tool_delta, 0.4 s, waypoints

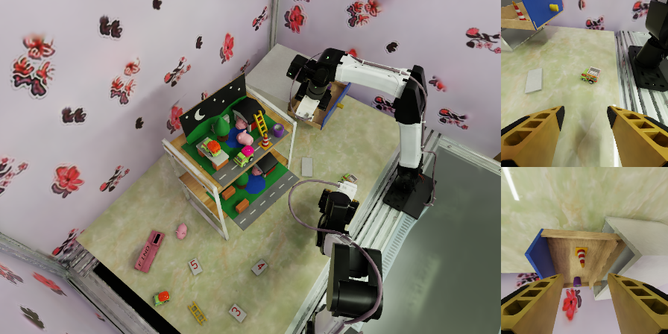R 212 852 782, 3 93 35, -91 -12 40, 57. L 292 952 462, 37 50 78, 91 -1 -42, 59. Camera 1024, 0 86 52, 100 0 0

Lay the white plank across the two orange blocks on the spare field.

R373477555528478515501 L499379533536514483499
